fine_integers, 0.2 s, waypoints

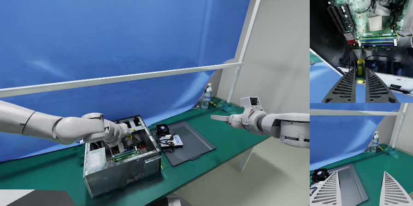R 316 -349 288, 88 2 -47, 1 -100 -2, 119. L 317 182 169, 71 -10 -69, -12 96 -26, 25. Base. Camera -242 24 655, 89 -1 -45, -1 -100 0
31625,-34866,28774,-26765,44,-16041,11863,31721,18200,16923,-2758,23339,-2550,2532,0,0,0

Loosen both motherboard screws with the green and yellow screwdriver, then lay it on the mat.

31622,-34865,28778,-26771,32,-16030,11870,31757,18182,16969,-2738,23324,-2551,0,-9,12,-7
